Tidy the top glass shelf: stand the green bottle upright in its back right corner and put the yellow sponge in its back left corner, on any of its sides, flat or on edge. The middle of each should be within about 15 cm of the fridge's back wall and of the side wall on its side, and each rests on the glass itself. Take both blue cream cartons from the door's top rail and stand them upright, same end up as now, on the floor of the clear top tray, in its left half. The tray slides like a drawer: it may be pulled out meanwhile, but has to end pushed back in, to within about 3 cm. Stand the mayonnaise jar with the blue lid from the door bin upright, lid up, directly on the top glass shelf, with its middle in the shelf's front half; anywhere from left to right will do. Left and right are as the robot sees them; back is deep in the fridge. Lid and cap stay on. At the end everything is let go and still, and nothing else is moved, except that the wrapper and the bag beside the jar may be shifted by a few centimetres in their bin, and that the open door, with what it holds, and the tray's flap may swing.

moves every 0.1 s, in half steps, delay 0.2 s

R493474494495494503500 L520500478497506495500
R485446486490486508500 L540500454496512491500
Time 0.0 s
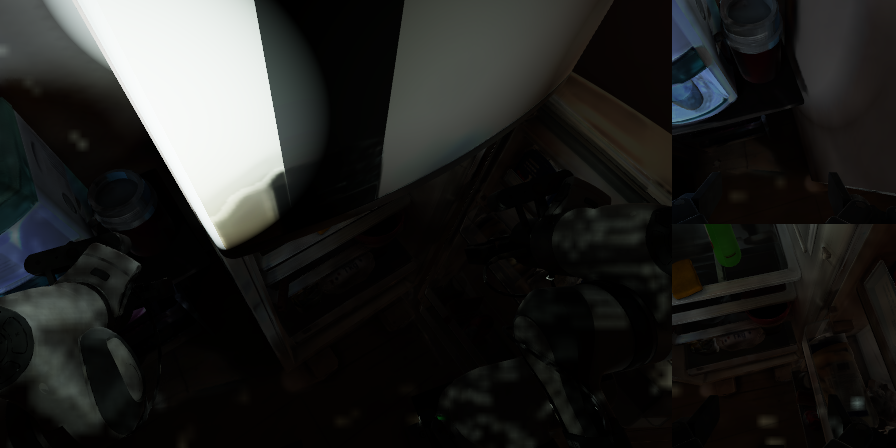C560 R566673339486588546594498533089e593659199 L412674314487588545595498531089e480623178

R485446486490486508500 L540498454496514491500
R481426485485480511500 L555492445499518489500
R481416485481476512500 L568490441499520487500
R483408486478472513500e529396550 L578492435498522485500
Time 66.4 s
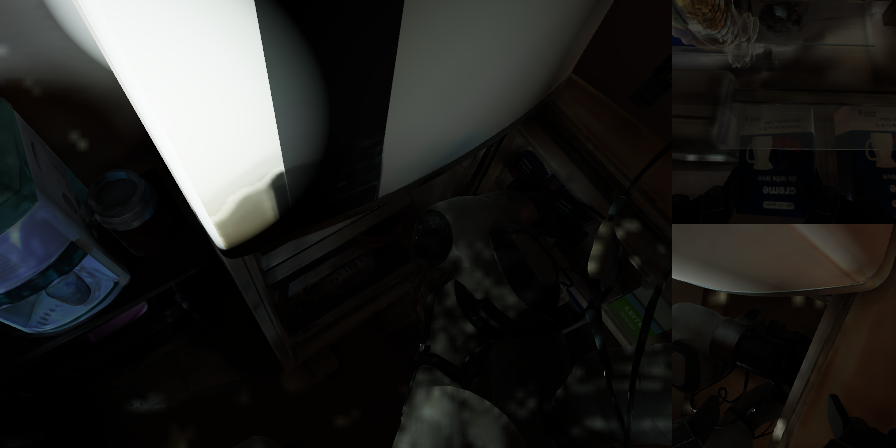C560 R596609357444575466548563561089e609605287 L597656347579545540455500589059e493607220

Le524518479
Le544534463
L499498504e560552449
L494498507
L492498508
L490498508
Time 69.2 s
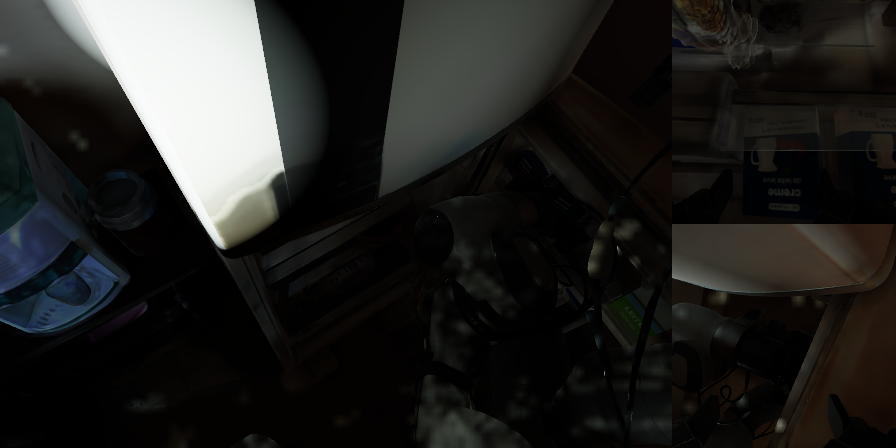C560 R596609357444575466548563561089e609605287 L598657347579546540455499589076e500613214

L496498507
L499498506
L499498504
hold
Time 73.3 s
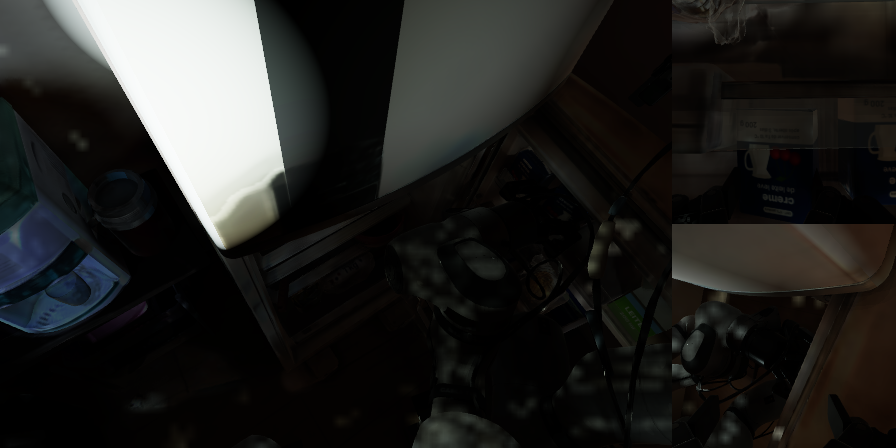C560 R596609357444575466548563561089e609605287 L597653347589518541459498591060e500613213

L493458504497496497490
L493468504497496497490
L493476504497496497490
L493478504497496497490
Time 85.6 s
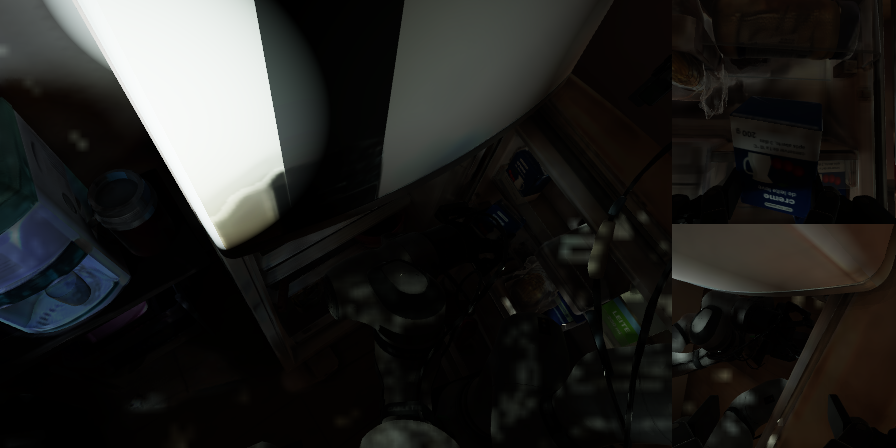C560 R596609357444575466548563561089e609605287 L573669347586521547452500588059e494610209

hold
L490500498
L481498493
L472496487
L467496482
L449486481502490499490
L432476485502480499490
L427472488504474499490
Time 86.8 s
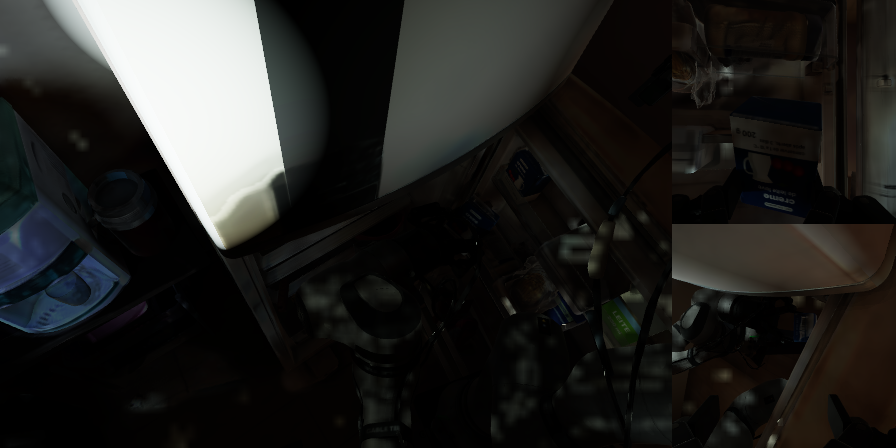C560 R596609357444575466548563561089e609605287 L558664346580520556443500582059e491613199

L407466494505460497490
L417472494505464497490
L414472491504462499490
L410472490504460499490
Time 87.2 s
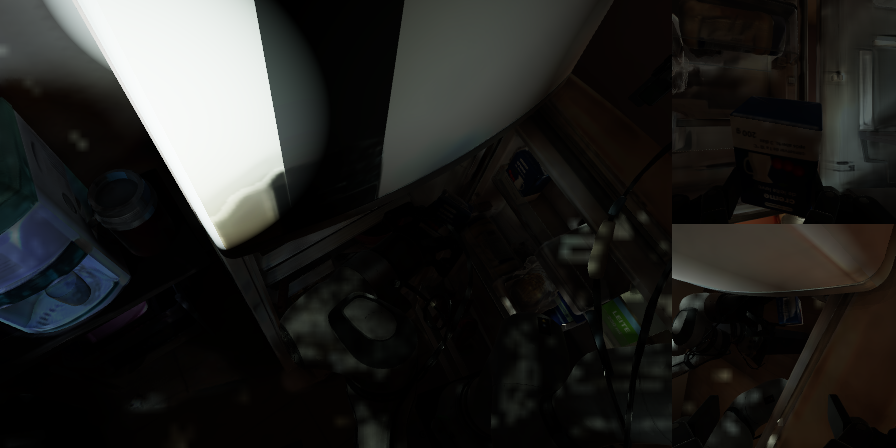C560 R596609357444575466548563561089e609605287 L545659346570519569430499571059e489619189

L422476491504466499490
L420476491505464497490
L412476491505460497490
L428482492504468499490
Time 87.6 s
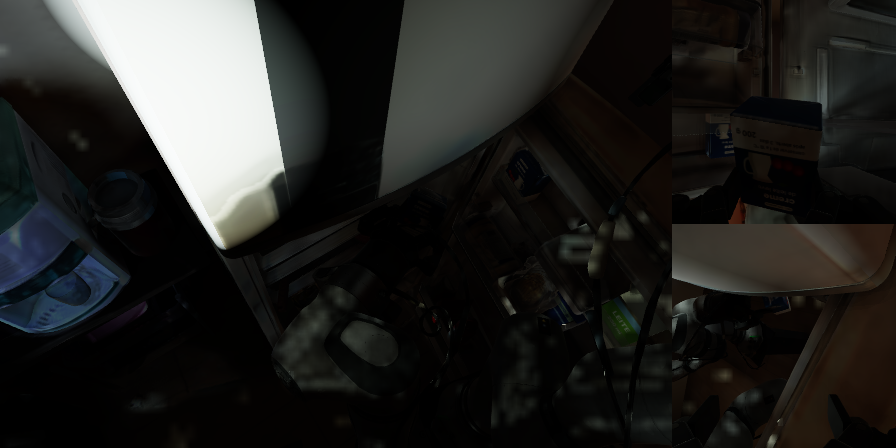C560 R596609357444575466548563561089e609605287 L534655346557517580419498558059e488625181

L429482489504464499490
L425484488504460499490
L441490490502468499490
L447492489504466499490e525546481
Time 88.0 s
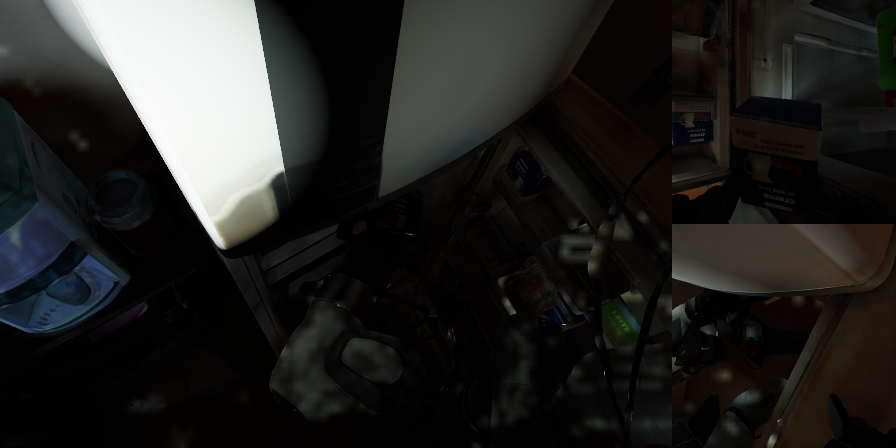C560 R596609357444575466548563561089e609605287 L524651345545515588411499546059e488630178

L451494490504464499490e534550486
L459496492504466501490
L460492496504466501490
L463492501506466499490
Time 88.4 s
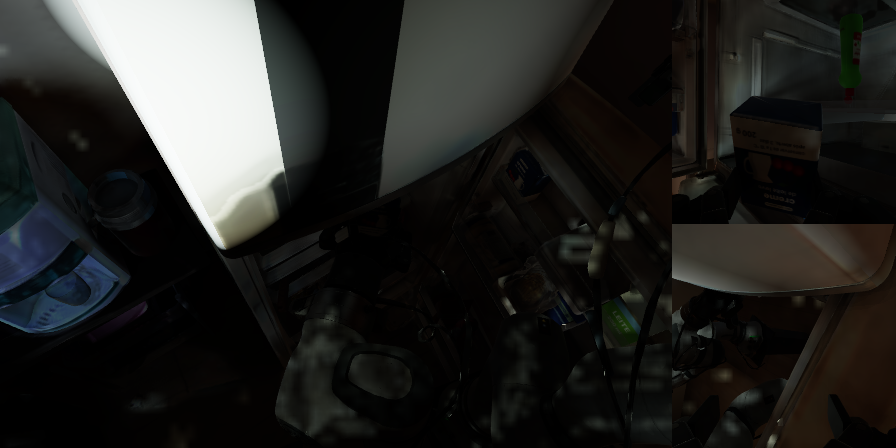C560 R596609357444575466548563561089e609605287 L514649344529513595404500529059e490635174

L464494504504468499490e553546509
L472496505504472499490e553542511
L474498504506472501490
L475496502508470502490
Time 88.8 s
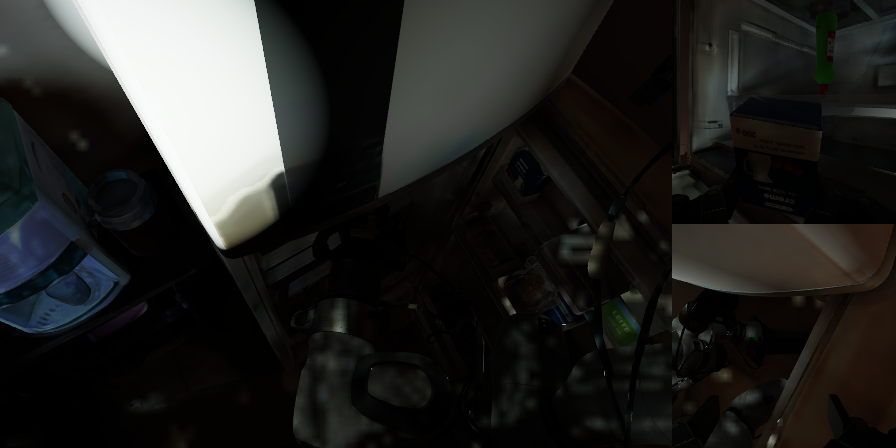C560 R596609357444575466548563561089e609605287 L510647343518510598402502518059e493639174

L475496502508468500490
L479496503506470499490
L483498504511466497490
L483500504514460495490e573556539
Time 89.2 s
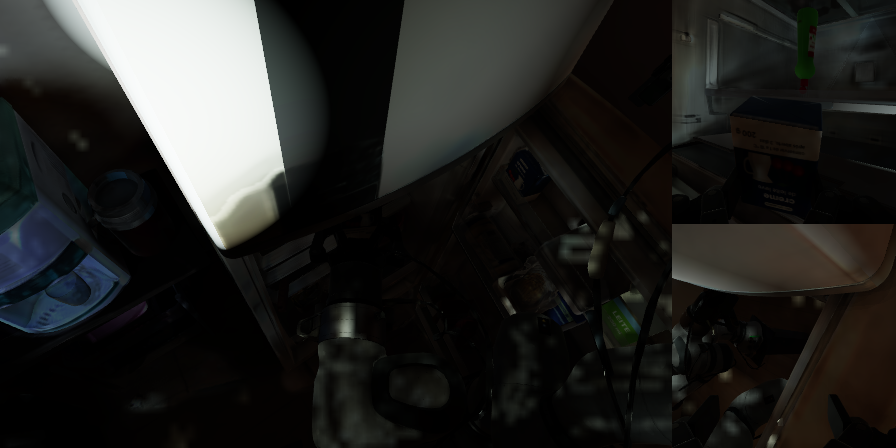C560 R596609357444575466548563561089e609605287 L506646343506507600400504506059e500645175

L489502503511466497490
L493504504508476500490
L495502503505486503490
L494502501501490502490
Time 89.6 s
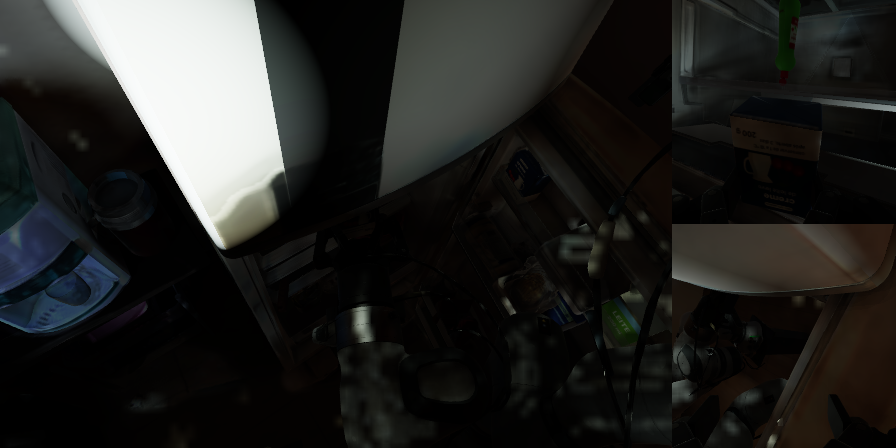C560 R596609357444575466548563561089e609605287 L504645343493503600401508493059e506650177

L495506497499492504490
L495508497499492504490
L498508500499494504490
L500508502
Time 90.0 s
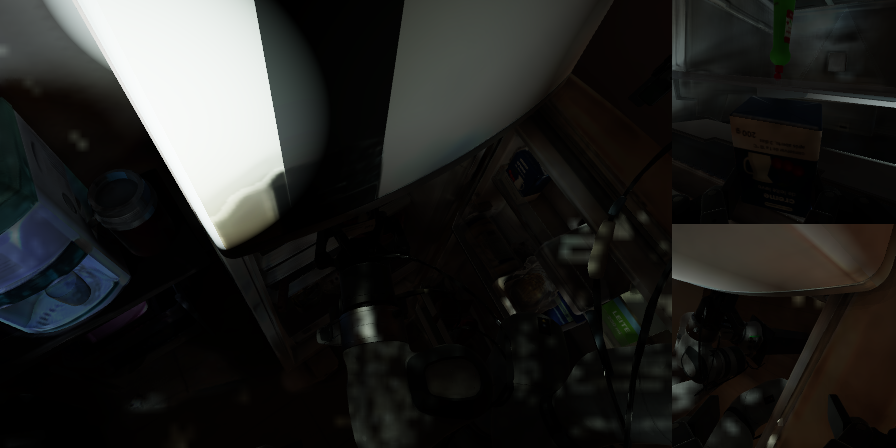C560 R596609357444575466548563561089e609605287 L504645343489500599401508489059e509653179

L499506504
L497504503
L497502503
hold
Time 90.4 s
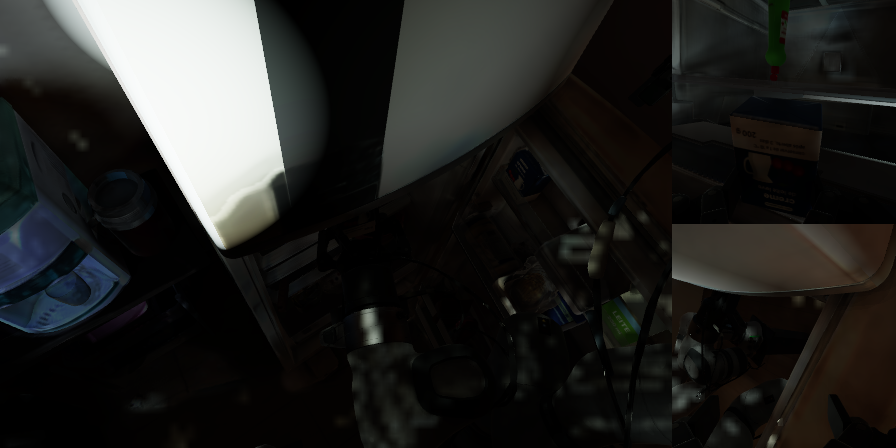C560 R596609357444575466548563561089e609605287 L504645343487500599401506487059e509653179

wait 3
L498502510
L491502520
L486502532498498500490
L484502541
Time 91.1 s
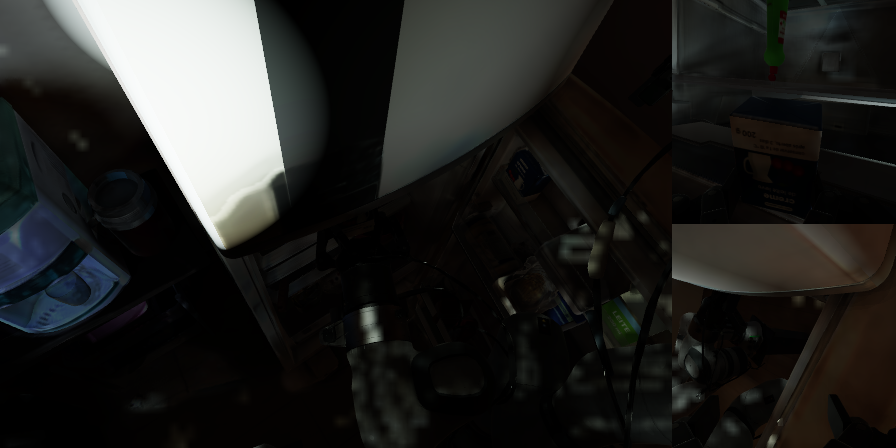C560 R596609357444575466548563561089e609605287 L503646344486500599401507486059e510654180

L484502548
L486504550
L488500542500500500490e531510532
L491494535e524508527
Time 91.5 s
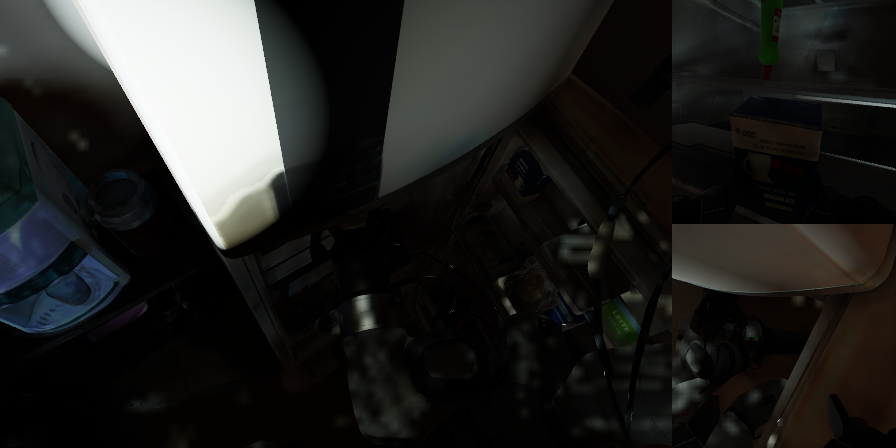C560 R596609357444575466548563561089e609605287 L500645348485500599401507485059e514654184

L495490530
L496486526
L494486525500502500490
L491484527
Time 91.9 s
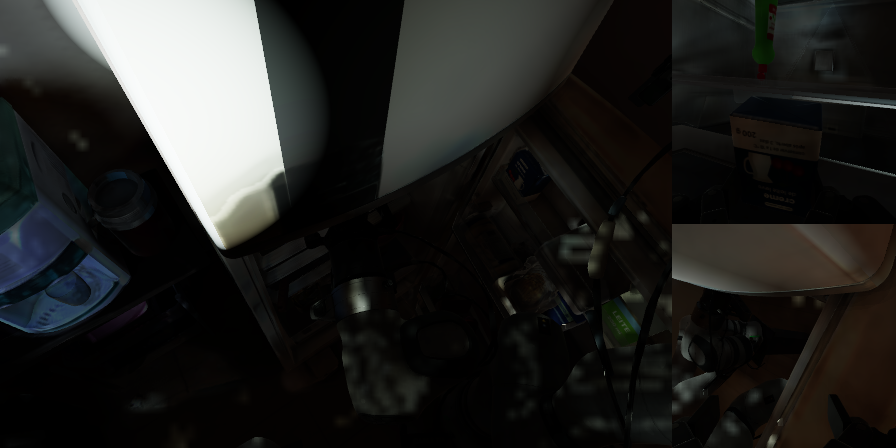C560 R596609357444575466548563561089e609605287 L498645353483501599402507483059e517654189

L489484528
L489484528500500500490
L490484522
L494484517
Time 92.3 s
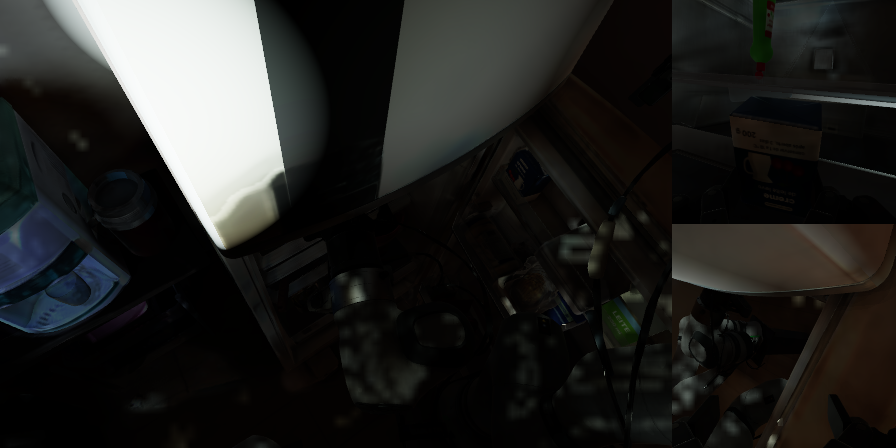C560 R596609357444575466548563561089e609605287 L497645356483501599402507483059e519654191

L490488524
L486490534
L477492550
L471494561
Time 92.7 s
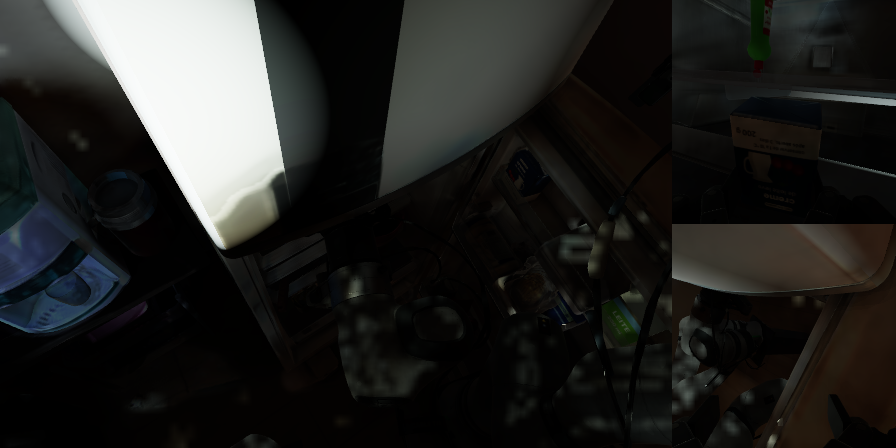C560 R596609357444575466548563561089e609605287 L496644358483500598402507483059e520654193

L465492566500496500490
L467488566
L472490563e539532569
L477490558e536536564
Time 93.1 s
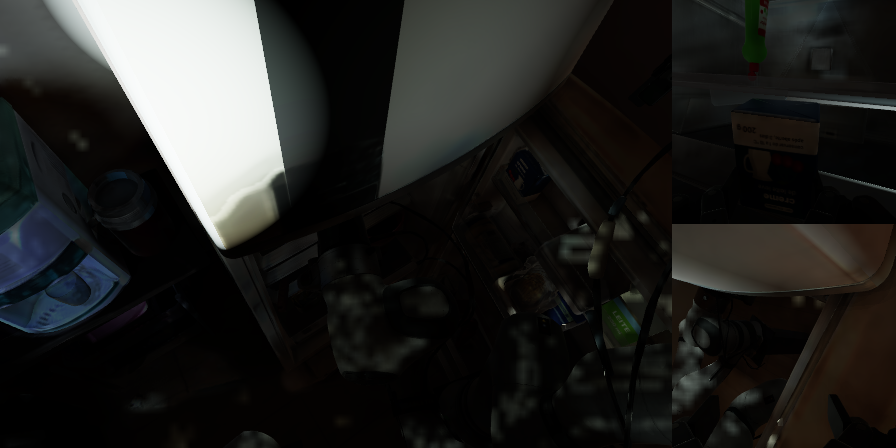C560 R596609357444575466548563561089e609605287 L492645366482502598402506482059e524654200

L487490538
L490490531506498501490
L494490525
L500490518
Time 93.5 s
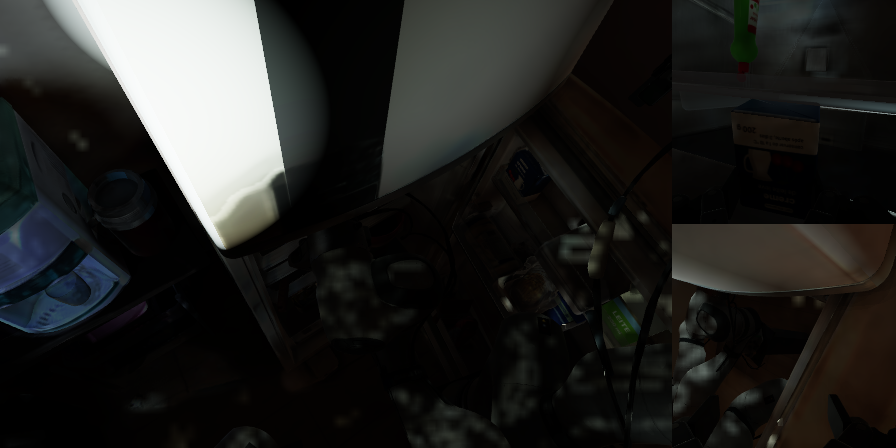C560 R596609357444575466548563561089e609605287 L487645374481503598402507481059e528655210

L497490520
L498490518
L499492514
L500498508
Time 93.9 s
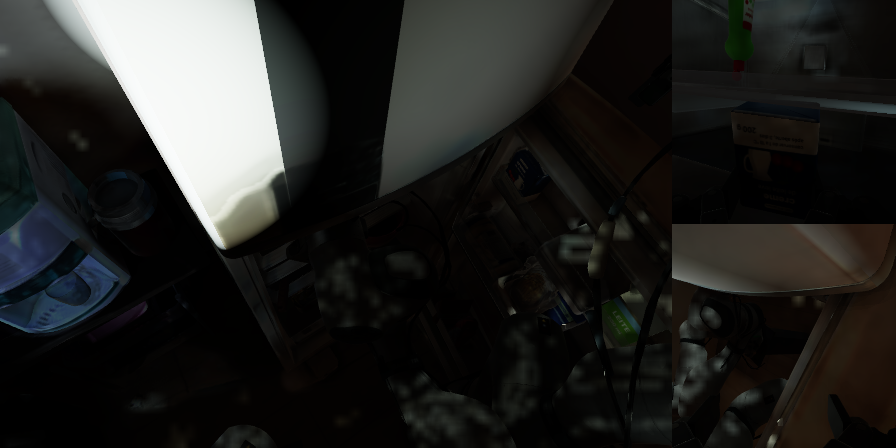C560 R596609357444575466548563561089e609605287 L486645378480503598402507480059e530657214

L503504503
L504504499
L507508498
L507512498
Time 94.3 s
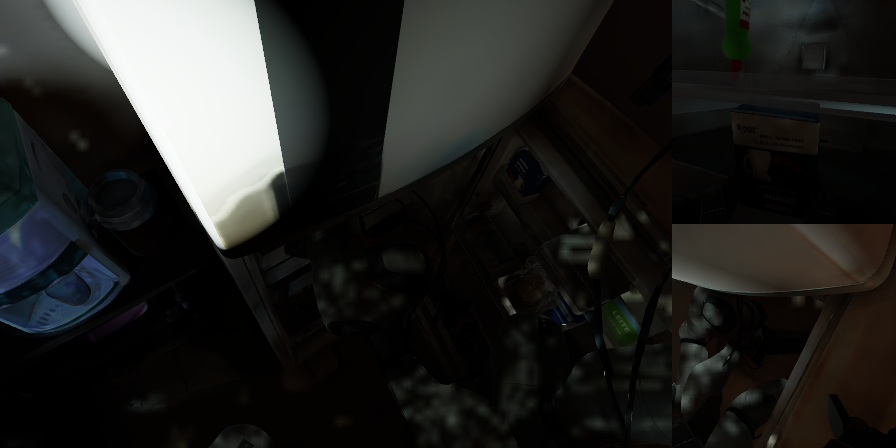C560 R596609357444575466548563561089e609605287 L485646379480502598402506480059e531658216

L505512497
L503508497
L503508497
L503508497
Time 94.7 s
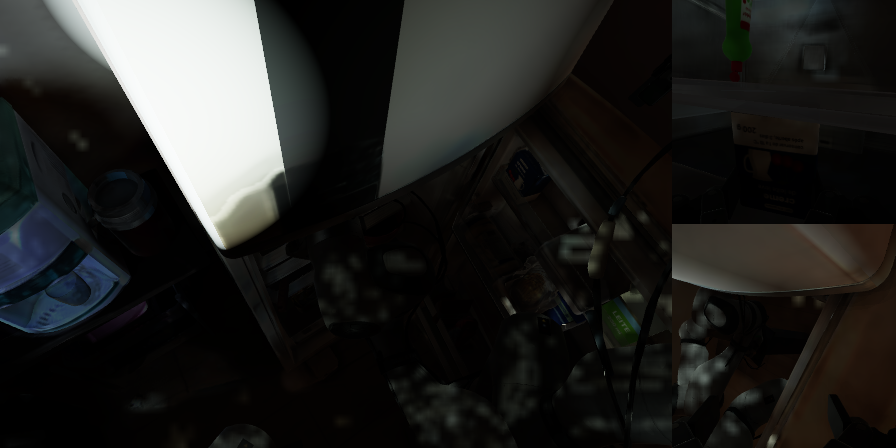C560 R596609357444575466548563561089e609605287 L485647380480502598402506480059e531660216

L503508497
L503508497
L501508496
L500508498
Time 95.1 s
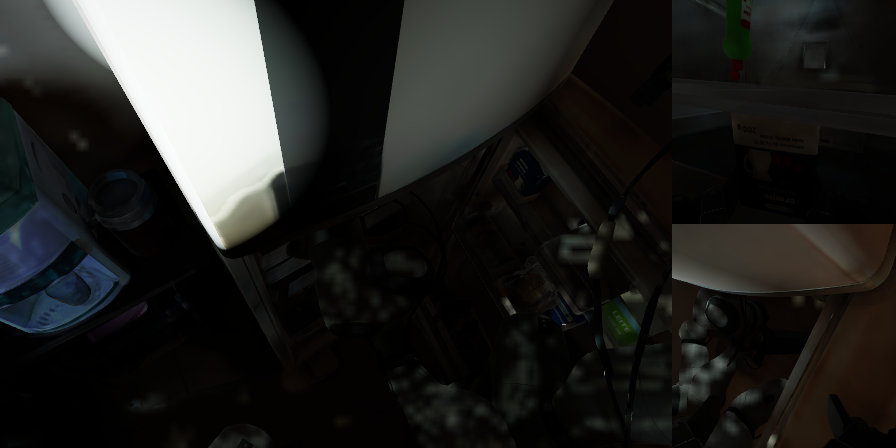C560 R596609357444575466548563561089e609605287 L486647379480501598402506480059e532662216

L500508498
L500506498
L500506500
L500506500
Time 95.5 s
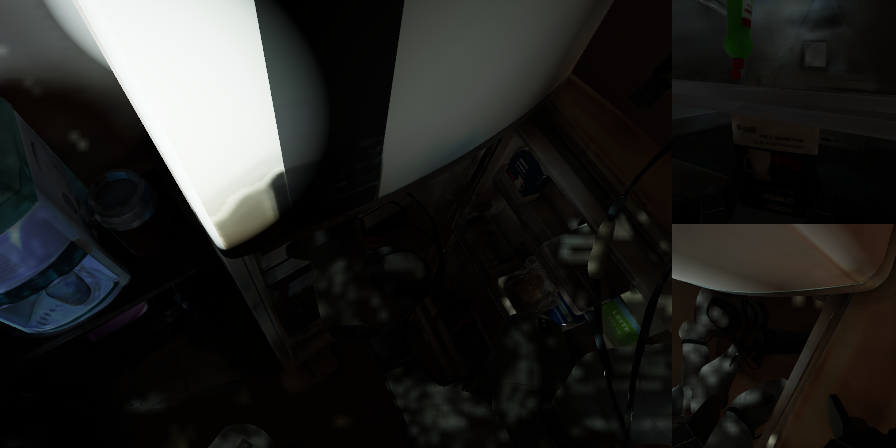C560 R596609357444575466548563561089e609605287 L486647379480499598402506481059e532664216

L500506500
L500506500
L500506500
L500506500
L500506500496498499518
L500506500496498499518
L500506500496498499518
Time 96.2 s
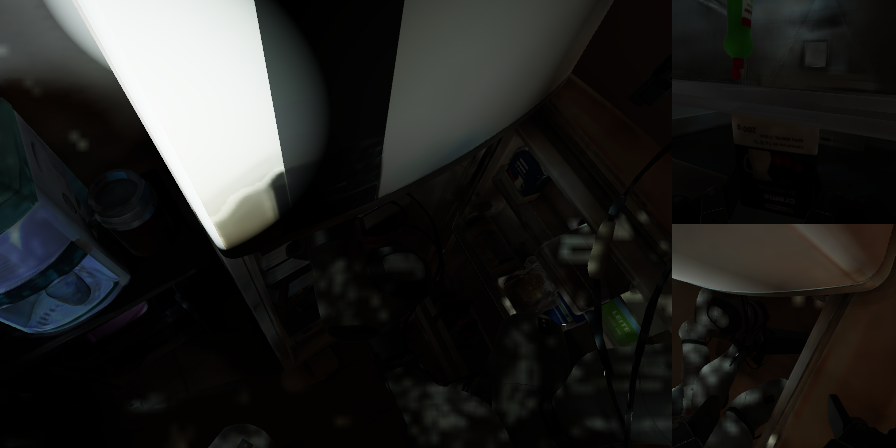C560 R596609357444575466548563561089e609605287 L486647379480499598402506481059e532664216

L500500498498498500512
L499488496
L499484496
L501484496
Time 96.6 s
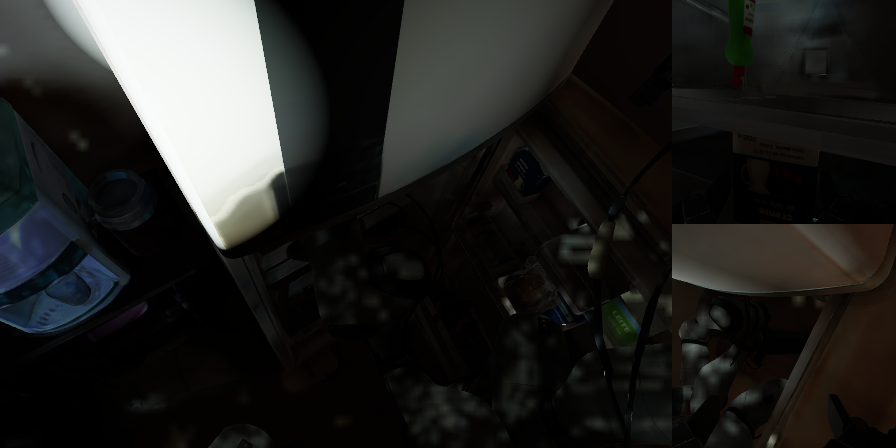C560 R596609357444575466548563561089e609605287 L486649380481502598402507481077e532663216

L502484499
L502486500
L502492500
L500496502
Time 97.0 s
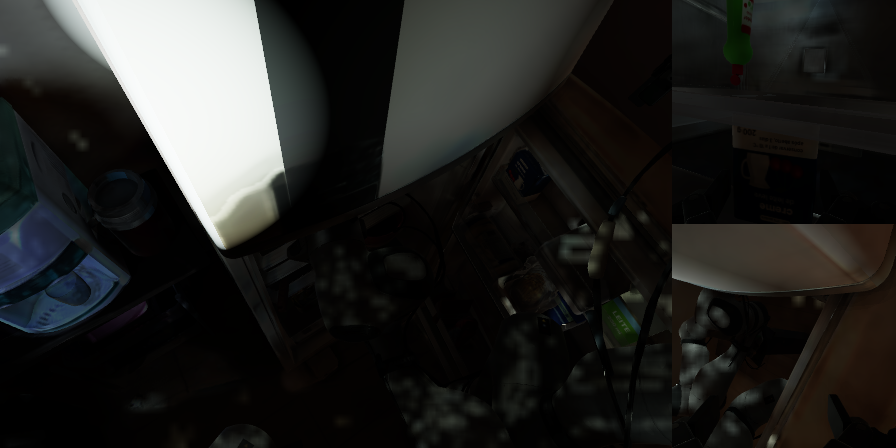C560 R596609357444575466548563561089e609605287 L486648379480501598402507480077e532662215

hold
L500498490
L503498478
L508498459
L512500443
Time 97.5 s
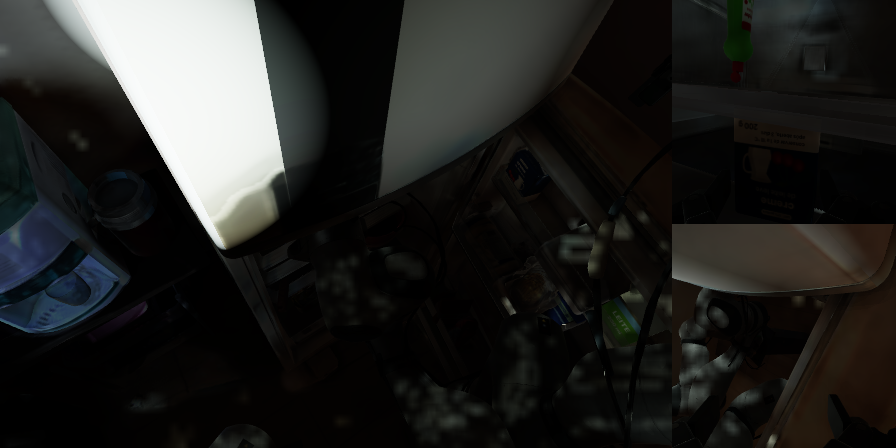C560 R596609357444575466548563561089e609605287 L486647379479501598402507479077e531662214

L511504429
L510506426
L507508432
L501508453
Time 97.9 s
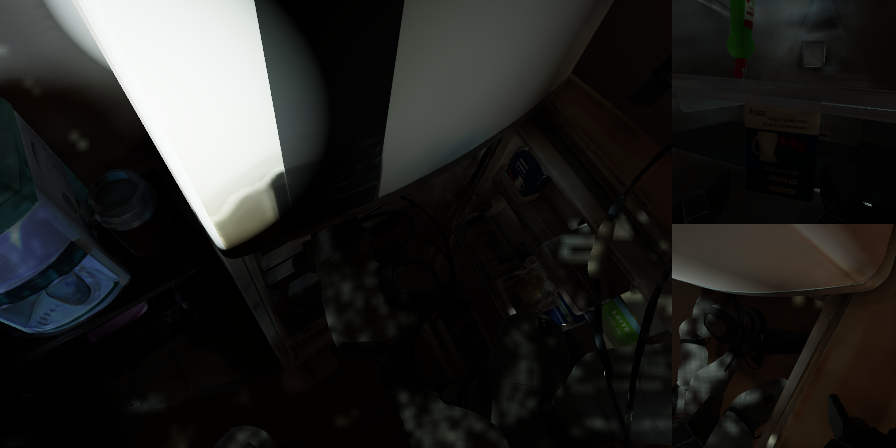C560 R596609357444575466548563561089e609605287 L488646372479499598402507479077e529661209

L497508462
L493508469
L492506473
L494506474
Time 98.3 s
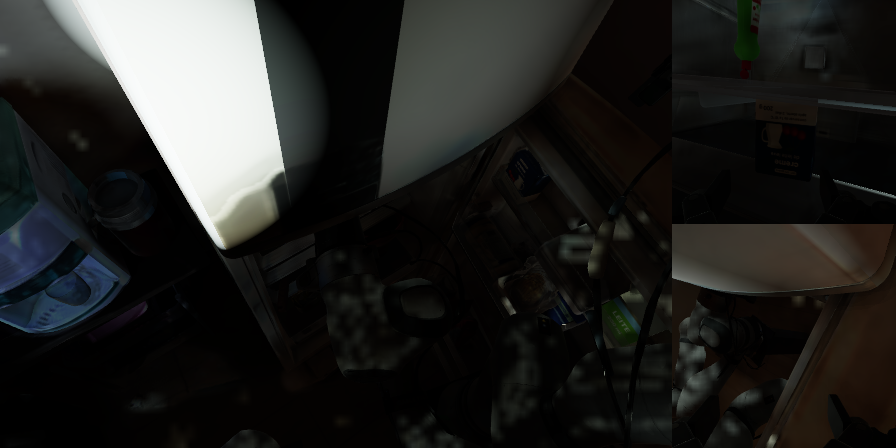C560 R596609357444575466548563561089e609605287 L490646365480500598402507480077e526660200

L497504472
L497504472
L497504472
L496506476
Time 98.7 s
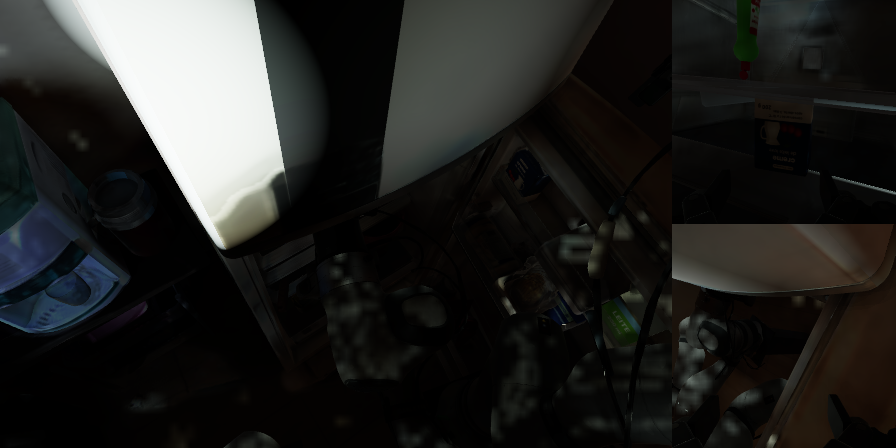C560 R596609357444575466548563561089e609605287 L490646362479500598402507479077e524659197

L496506483
L495506488
L494504492
L491504494
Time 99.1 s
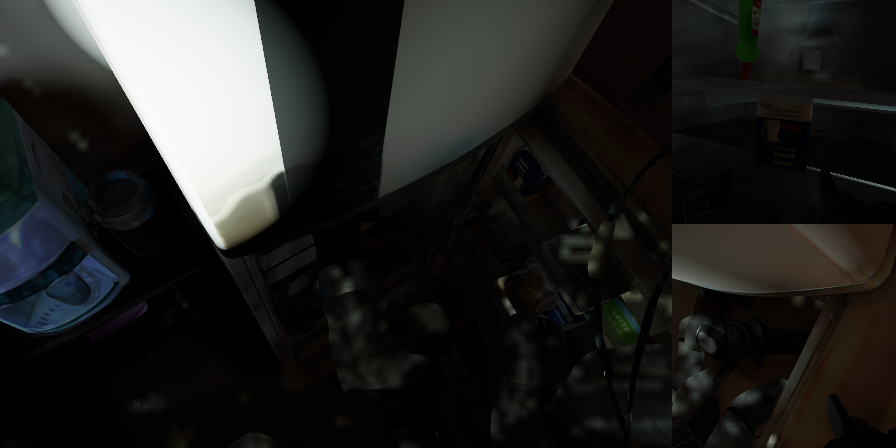C560 R596609357444575466548563561089e609605287 L491646359479500598402508480077e523658195

L491504494
L493502494
L497502495
hold
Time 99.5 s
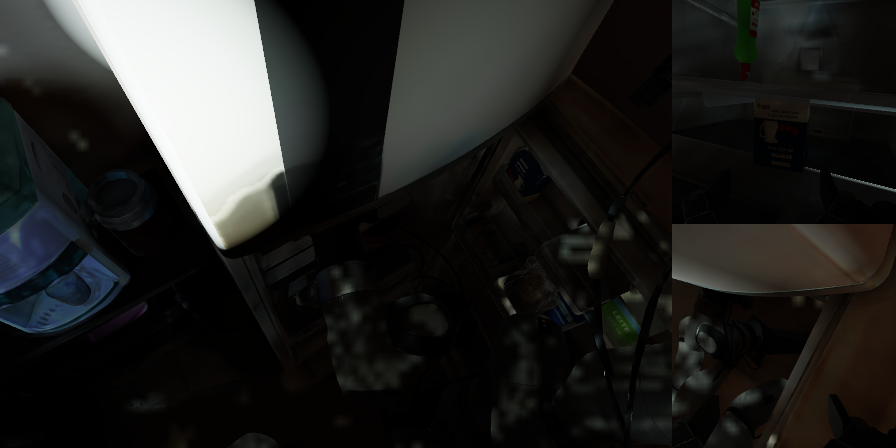C560 R596609357444575466548563561089e609605287 L490646359479501598402507479077e522658194

hold
hold
hold
L501500502
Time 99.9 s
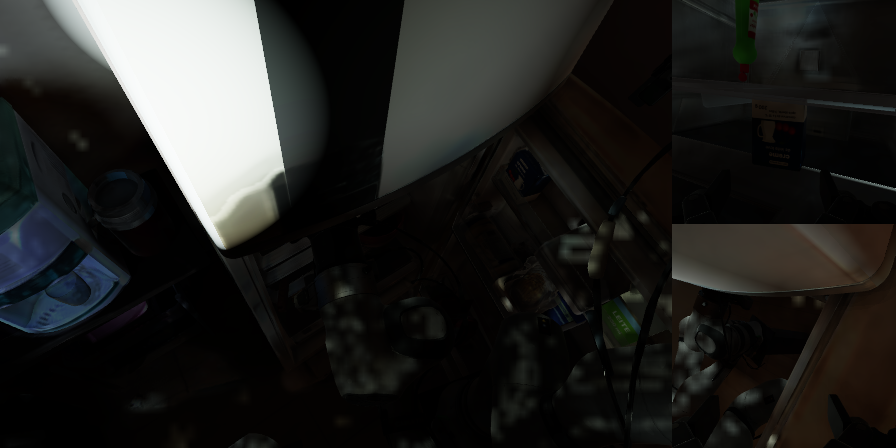C560 R596609357444575466548563561089e609605287 L490647358479501598402507479077e522658194

hold
hold
hold
hold
hold
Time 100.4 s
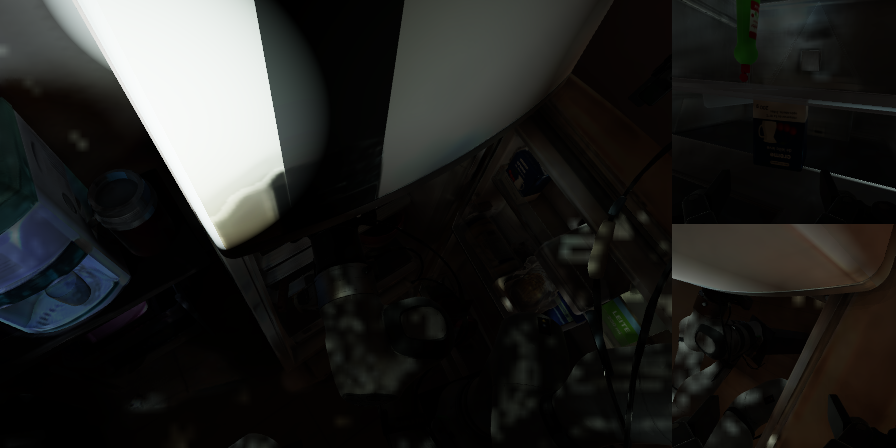C560 R596609357444575466548563561089e609605287 L490647358480501598402507480077e522658193

L526500502496508501460
L553500501492516500460
L581500499487524501460
L599502498485530501460
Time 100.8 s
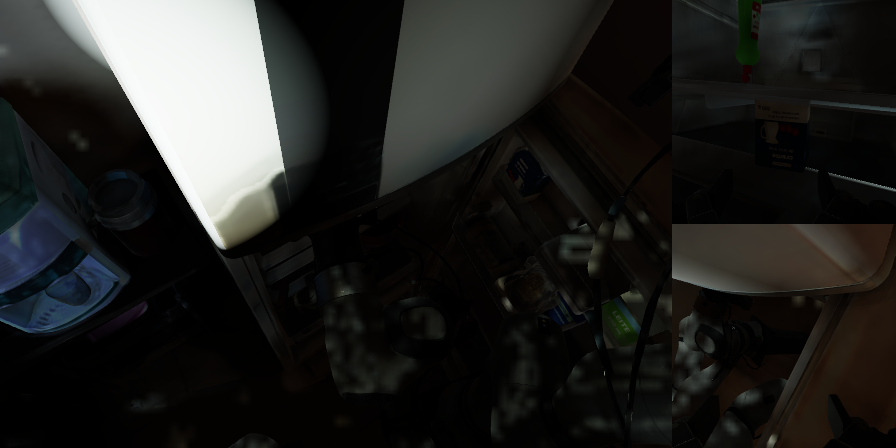C560 R596609357444575466548563561089e609605287 L491647358481501598402506481070e521657193

L597502497486528499460
L599504500488530499460
L600506502487530501464
L600504502489532501474
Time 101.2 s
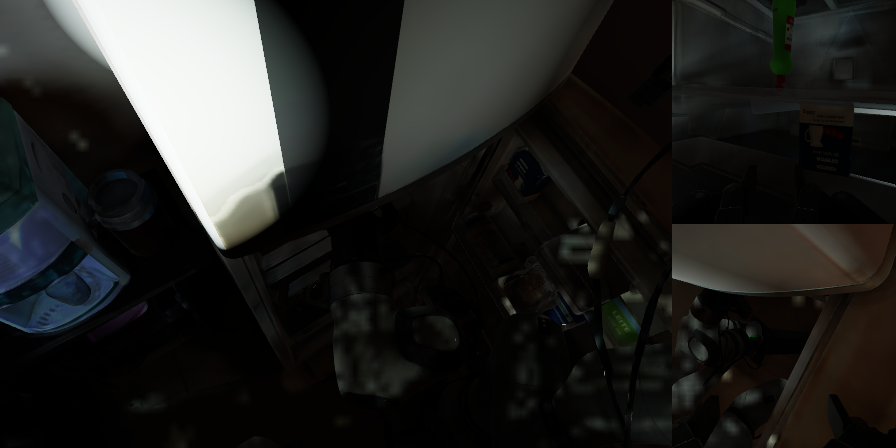C560 R596609357444575466548563561089e609605287 L504647358495507600400504495031e517651189

L602502503489532501483
L605502501491534502493
L599502500493532502500
L599502500493534502500
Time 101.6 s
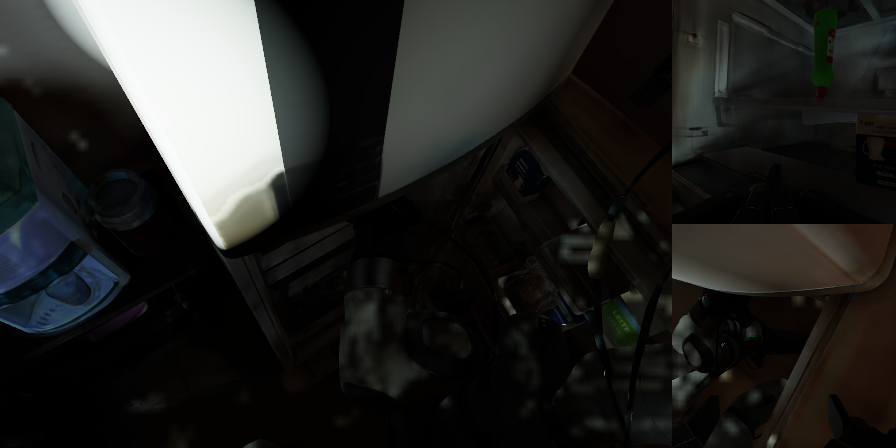C560 R596609357444575466548563561089e609605287 L518648358512513598401504512000e513646187

L601502500496536501500
L593500500498532501500
L593500500500534502500
L597502501500534500500
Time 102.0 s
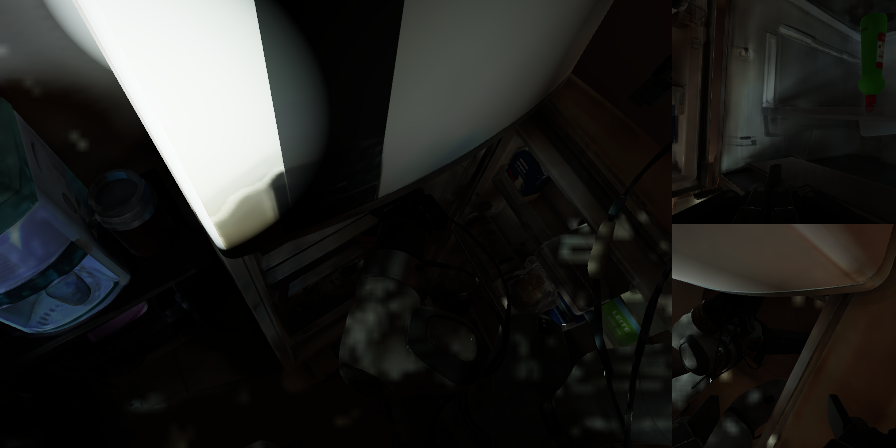C560 R596609357444575466548563561089e609605287 L531650358528517595404503528000e511644186

L588500503502532499500
L589500506504532499500
L592502510504534499500
L581500514504530499500
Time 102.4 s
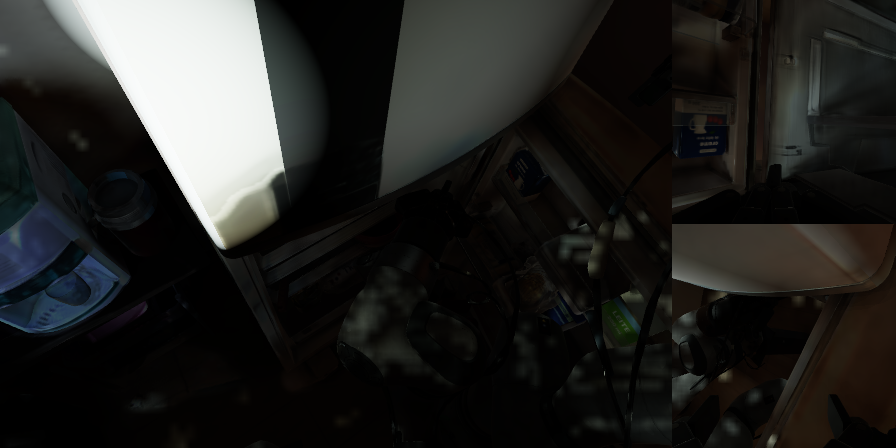C560 R596609357444575466548563561089e609605287 L546652356547519586412503547000e511644187

L583504516507530498500
L582508518507530498500
L576512517507526498500
L566514516507522498500
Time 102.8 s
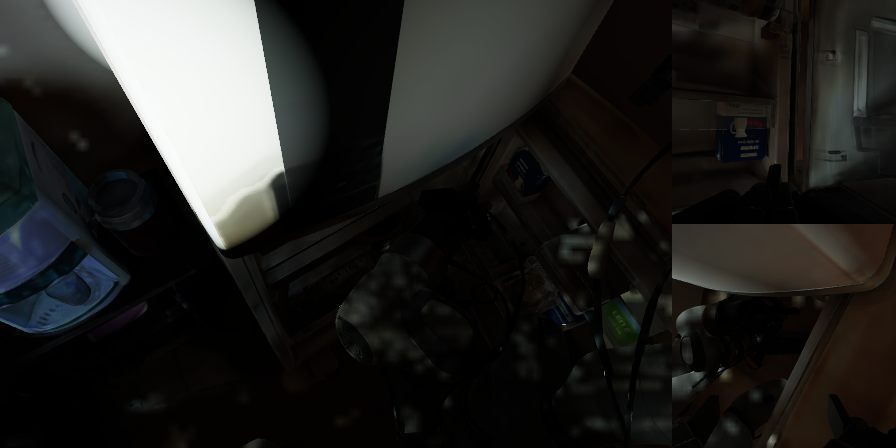C560 R596609357444575466548563561089e609605287 L559653355562518576422502563000e513644189

L558512516507520498500
L551512517507516498500
L543510517505514497500
L533508516505508497500e511488530
